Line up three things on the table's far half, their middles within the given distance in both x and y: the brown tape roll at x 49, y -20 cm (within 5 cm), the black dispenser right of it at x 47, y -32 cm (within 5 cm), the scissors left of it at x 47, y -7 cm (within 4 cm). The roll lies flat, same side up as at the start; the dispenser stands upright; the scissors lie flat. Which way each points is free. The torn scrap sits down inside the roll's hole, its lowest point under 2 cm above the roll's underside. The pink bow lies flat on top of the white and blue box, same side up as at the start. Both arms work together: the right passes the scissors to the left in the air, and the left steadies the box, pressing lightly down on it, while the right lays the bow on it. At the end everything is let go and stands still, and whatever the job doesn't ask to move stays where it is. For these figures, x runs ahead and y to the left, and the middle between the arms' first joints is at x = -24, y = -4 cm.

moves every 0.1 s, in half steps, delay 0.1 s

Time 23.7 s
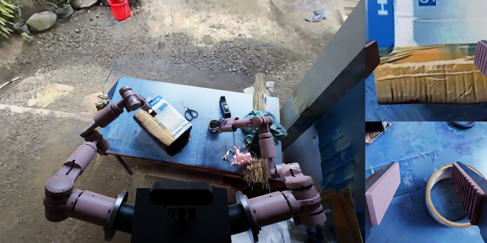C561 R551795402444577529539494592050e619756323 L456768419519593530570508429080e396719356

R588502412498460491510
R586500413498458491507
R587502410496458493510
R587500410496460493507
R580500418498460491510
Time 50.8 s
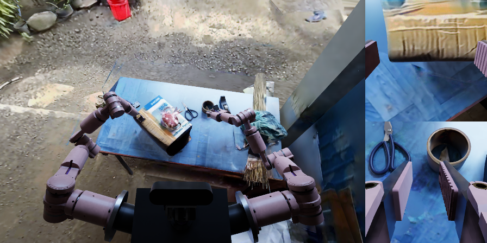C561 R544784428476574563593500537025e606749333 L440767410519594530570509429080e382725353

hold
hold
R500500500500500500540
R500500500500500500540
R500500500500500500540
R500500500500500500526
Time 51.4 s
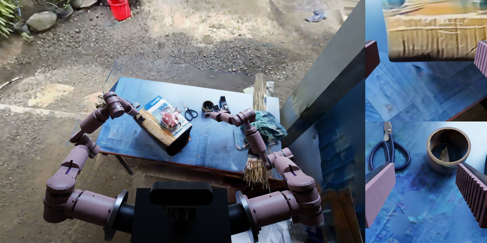C561 R544784428476574563593500537061e606749333 L440767410519594530570509429080e382725353

R500502500500500500514
R500500500500500500505
hold
hold
hold
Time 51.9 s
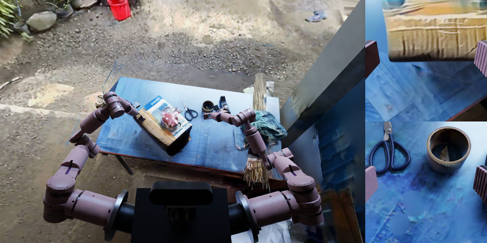C561 R544785428476574563593500537080e606750333 L440767410519594530570509429080e382725353

hold
hold
hold
hold
hold
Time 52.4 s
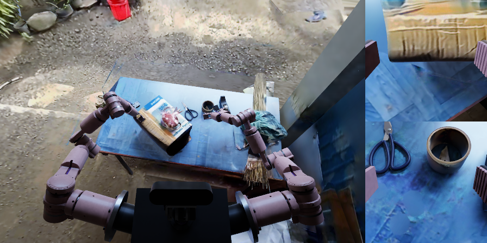C561 R544785428476574563593500537080e606750333 L440767410519594530570509429080e382725353

hold
hold
hold
hold
hold
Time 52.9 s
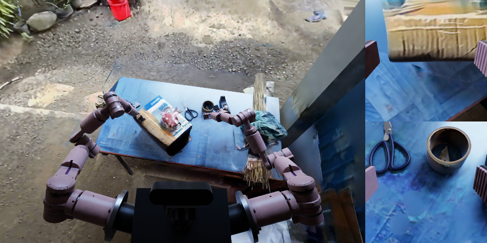C561 R544785428476574563593500537080e606750333 L440767410519594530570509429080e382725353

done
